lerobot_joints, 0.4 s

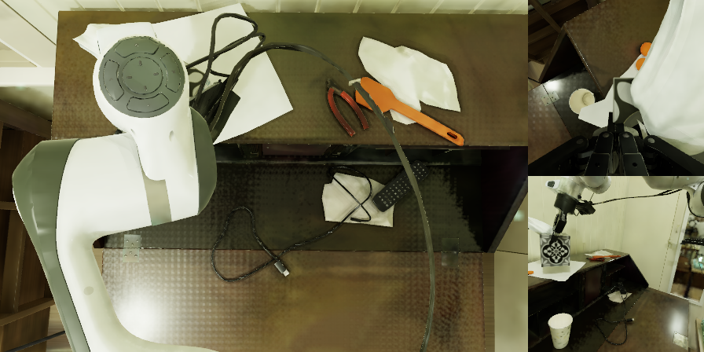R joints 12 29 0 -65 14 107 -48, 733 221 425, 16 27 -95, 86 -51 0, 4. Camera 564 26 1091, 9 0 -100, -2 -100 -1
{"j1.pos": 12.5, "j2.pos": 29.0, "j3.pos": 0.5, "j4.pos": -65.2, "j5.pos": 13.6, "j6.pos": 107.4, "j7.pos": -47.6, "grip.pos": 4}

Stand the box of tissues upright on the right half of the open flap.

{"j1.pos": 12.5, "j2.pos": 29.1, "j3.pos": 0.5, "j4.pos": -65.1, "j5.pos": 13.3, "j6.pos": 107.5, "j7.pos": -47.6, "grip.pos": 0}
